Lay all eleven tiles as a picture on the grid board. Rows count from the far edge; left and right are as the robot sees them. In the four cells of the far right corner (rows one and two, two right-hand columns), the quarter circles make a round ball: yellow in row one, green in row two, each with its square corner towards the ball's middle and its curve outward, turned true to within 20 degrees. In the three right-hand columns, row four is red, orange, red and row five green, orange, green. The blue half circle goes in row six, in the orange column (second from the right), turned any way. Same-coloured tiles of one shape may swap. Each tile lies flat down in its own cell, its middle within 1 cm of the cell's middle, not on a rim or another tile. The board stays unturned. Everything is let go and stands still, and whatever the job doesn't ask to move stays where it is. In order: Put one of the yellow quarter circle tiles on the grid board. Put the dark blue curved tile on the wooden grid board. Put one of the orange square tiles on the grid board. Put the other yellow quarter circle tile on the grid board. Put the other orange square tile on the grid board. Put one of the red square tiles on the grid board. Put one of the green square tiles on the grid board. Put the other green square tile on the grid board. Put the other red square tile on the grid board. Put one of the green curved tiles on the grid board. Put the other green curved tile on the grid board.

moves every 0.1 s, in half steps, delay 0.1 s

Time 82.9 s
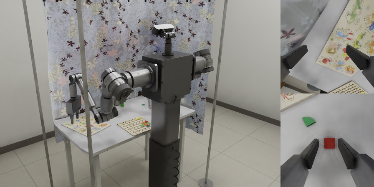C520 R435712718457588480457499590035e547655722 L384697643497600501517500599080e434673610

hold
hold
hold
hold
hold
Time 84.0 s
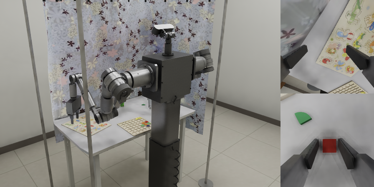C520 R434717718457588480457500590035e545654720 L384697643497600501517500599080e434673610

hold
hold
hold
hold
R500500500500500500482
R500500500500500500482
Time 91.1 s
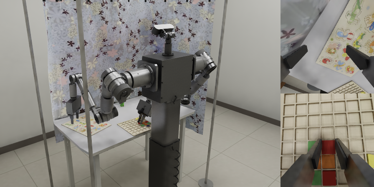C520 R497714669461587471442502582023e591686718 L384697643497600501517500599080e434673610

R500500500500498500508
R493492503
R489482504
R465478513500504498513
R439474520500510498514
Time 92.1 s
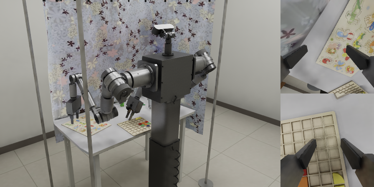C520 R472709678459589477454502589045e571678717 L384697643497600501517500599080e434673610

R393490534500516500500
R393494536502516500500
R393496536502516500500
R395498536500516500500
R395500536500516500500
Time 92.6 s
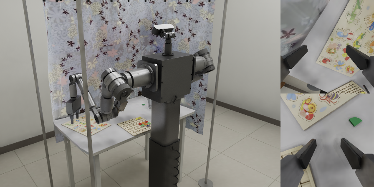C520 R444709688456589485469501595045e553666713 L384697643497600501517500599080e434673610

R408504531502516500500
R421506527502516500500
R453516521500512502500
R478520516500510502500
R493522513
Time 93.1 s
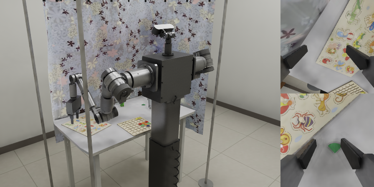C520 R425711697453588492483500599045e540654708 L384697643497600501517500599080e434673610

R500518508
R503510505
R502506502
hold
hold
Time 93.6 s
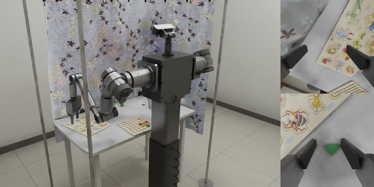C520 R425714698453588493485500599045e540654708 L384697643497600501517500599080e434673610

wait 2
R499506506
R498514512
R500514510
R503512507
R501508504
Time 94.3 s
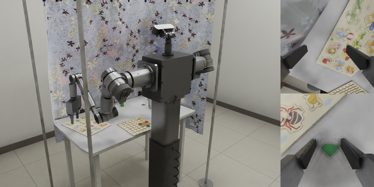C520 R424716699453588493485500599045e540654708 L384697643497600501517500599080e434673610

R500504502
hold
hold
hold
hold
R502500500500500500482
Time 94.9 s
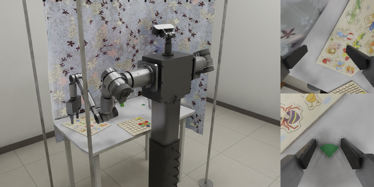C520 R424717700453588492485501599045e540654708 L384697643497600501517500599080e434673610

R500500500500500500482
R500500500500500500494
R504508503
hold
hold
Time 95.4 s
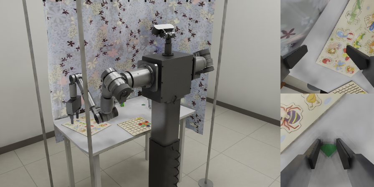C520 R425717700453588493485500599028e540654708 L384697643497600501517500599080e434673610

R502468500
R502436500
R508416500516472503500
R519408498529444506500
R512446502520466504500
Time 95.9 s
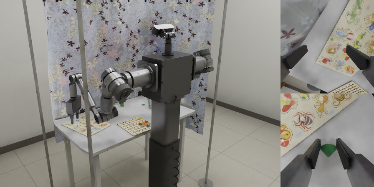C520 R427704698454588491470493595028e540653711 L384697643497600501517500599080e434673610

R500484508506494501500
hold
hold
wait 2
R507502497498496500500e504504503
R526510491499486496500e515514509
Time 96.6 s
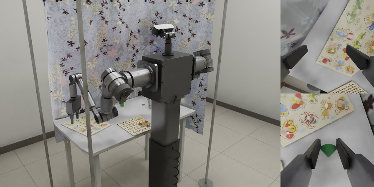C520 R428699699454588492461488591028e541652715 L384697643497600501517500599080e434673610

R556522487499474494500e527526518
R582530479498464491500e540540524
R605538476496454489500e552548527
R622538471494446491500e560552526
R636538470491442492500e570554526
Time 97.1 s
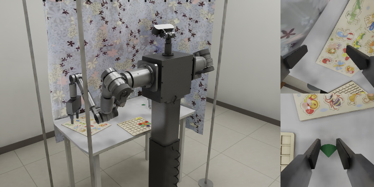C520 R447705693465591477432493573028e550659720 L384697643497600501517500599080e434673610

R645534468491440494500e573554525
R647530470491440496500e573550521
R638524472492446498500e570544516
R621516477492454498500e561536512
R595512484492464498500e547526509
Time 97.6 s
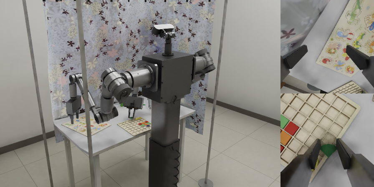C520 R484712684487589457403499526028e566671725 L384697643497600501517500599080e434673610

R557508491496480501500e530516504
R521504498498494500500e514508503
R504500499
hold
hold
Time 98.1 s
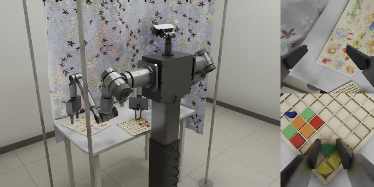C520 R494713682494588453401500513028e572675726 L384697643497600501517500599080e434673610

hold
R504504503
R505506505
R505506505
R505504505
R505504503
R504504503
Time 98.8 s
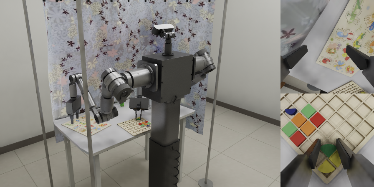C520 R495714684494588453401500513028e573675726 L384697643497600501517500599080e434673610

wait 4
R502500500
R504502499
hold
hold
hold
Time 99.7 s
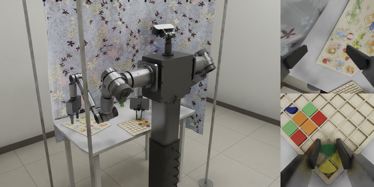C520 R496714684494588453401500513028e574675727 L384697643497600501517500599080e434673610

hold
hold
hold
R500500500500500500513
R500500500500500500513
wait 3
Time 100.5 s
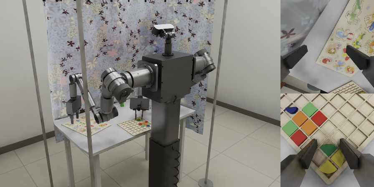C520 R496714684494588453401500513041e574675727 L384697643497600501517500599080e434673610

hold
R500486500
R500472502
R499464514502500502493
R501460525502500502493
R501476516
R496492507
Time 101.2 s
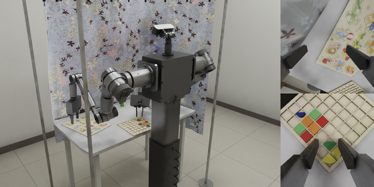C520 R497708685494588452401500512035e573674728 L384697643497600501517500599080e434673610

R500500502
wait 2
R496500507e498498500
R486504530506506501500e496498499
R476506558512512502500e496496499
R471506586516518503500e494496501
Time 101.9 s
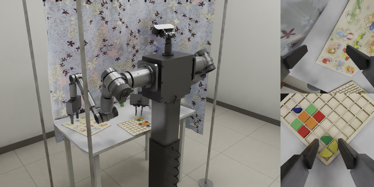C520 R495708691492589456401499516035e573673729 L384697643497600501517500599080e434673610

R470506610520522502500e493494503
R475506628521524498500e491492502
R486506642523528496500e491492502
R499506647524530494500e493492503
R514506645520530492500e493492503
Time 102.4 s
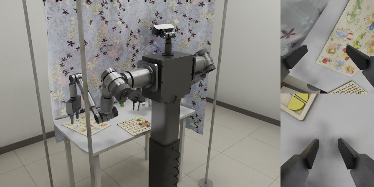C520 R489711724486596478407494536035e571671729 L384697643497600501517500599080e434673610

R527506640518530489500e493492503
R540506628515528487500e493492505
R547508611513524486500e495492505
R549506591511522488500e495492503
R547504571507518487500e495494503
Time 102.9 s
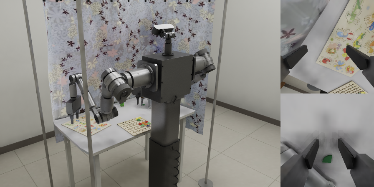C520 R499713758494600497418497557035e569669730 L384697643497600501517500599080e434673610

R537504548504514491500e495494503
R521504527501508494500e498498502
R508502510e500498502
hold
hold
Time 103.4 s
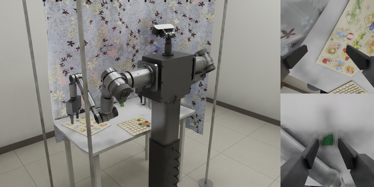C520 R505714767500600500423501564035e569668731 L384697643497600501517500599080e434673610

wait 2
R504512501
R508526500
R510524500
R510518502
R506512501
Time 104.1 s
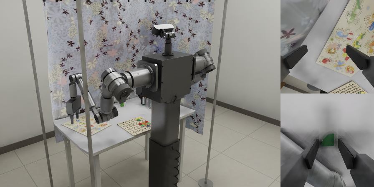C520 R506717768500600500423500564035e570669730 L384697643497600501517500599080e434673610

R504506501
hold
hold
hold
hold
R500502500
hold
R500502498
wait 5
R500500500500500500480
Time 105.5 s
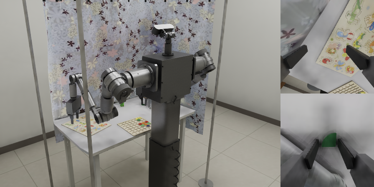C520 R507718768500600500423500564035e571670730 L384697643497600501517500599080e434673610

R500500500500500500480
R500500500500500500491
R500500500500500500492
R500500500500500500492
R498498500
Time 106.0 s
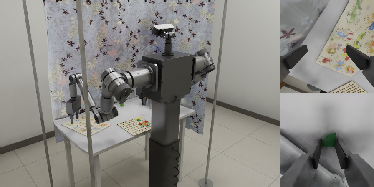C520 R507718768500600500423500564023e570670730 L384697643497600501517500599080e434673610

R496494499
R490476500
R486460499
R488454489
R494456478
R497476485
